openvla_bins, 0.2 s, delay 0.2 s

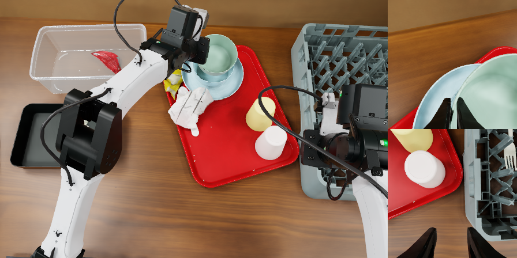R 252 42 648, 5 5 100, 99 11 -6, 28. L 15 -236 882, 35 -33 88, 92 30 -26, 7. Camera 817, 0 -41 -91

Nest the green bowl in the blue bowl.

128 128 128 128 128 128 75 129 128 128 128 128 128 3
